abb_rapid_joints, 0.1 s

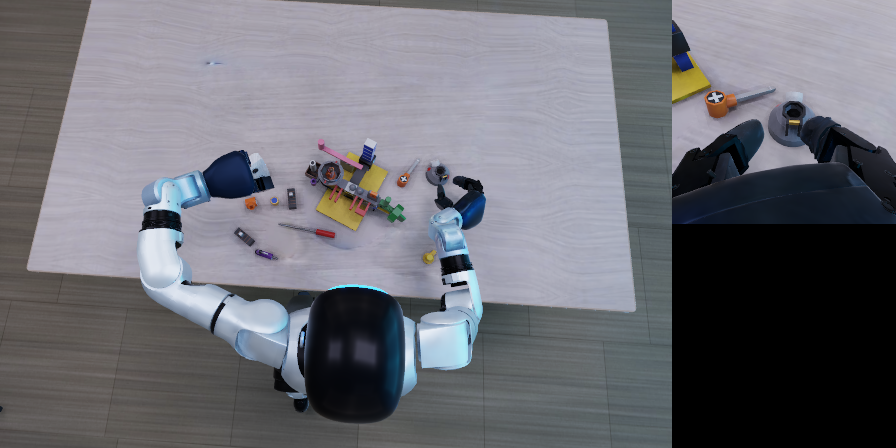R joints -28 -28 11 8 30 43 -62, 355 -238 66, 77 36 -53, 44 -90 3, 29, tips -18 71 128, -16 107 126, -51 51 53. L joints -63 82 -53 32 54 -64 48, 295 211 188, 26 -15 -95, 10 -98 18, 25, tips 2 66 126, 3 99 132, 43 43 56. Camera 31 27 996, 23 1 -97, 3 -100 0
T_ROB_R: MoveAbsJ [-28.0,-28.2,10.6,7.9,30.5,42.6,-62.3], vmax, fine, tool0;
T_ROB_R: g_MoveTo 28.9;
T_ROB_R: Set_thumb [-17.6,70.9,127.7];
T_ROB_R: Set_index [-16.3,107.4,125.5];
T_ROB_R: Set_middle [-51.3,50.9,53.5];
T_ROB_L: MoveAbsJ [-62.8,81.7,-53.1,31.5,54.4,-64.1,48.4], vmax, fine, tool0;
T_ROB_L: g_MoveTo 25.0;
T_ROB_L: Set_thumb [2.2,66.3,126.1];
T_ROB_L: Set_index [3.3,98.6,131.6];
T_ROB_L: Set_middle [42.7,42.5,56.4];

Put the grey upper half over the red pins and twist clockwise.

T_ROB_R: MoveAbsJ [-28.1,-27.3,9.8,10.6,30.3,40.1,-62.3], vmax, fine, tool0;
T_ROB_R: g_MoveTo 35.7;
T_ROB_R: Set_thumb [-17.5,70.9,127.7];
T_ROB_R: Set_index [-16.3,107.3,125.5];
T_ROB_R: Set_middle [-51.3,50.9,53.4];
T_ROB_L: g_MoveTo 29.5;
T_ROB_L: Set_thumb [2.2,66.4,126.1];
T_ROB_L: Set_index [3.2,98.0,131.4];
T_ROB_L: Set_middle [42.7,42.5,56.3];
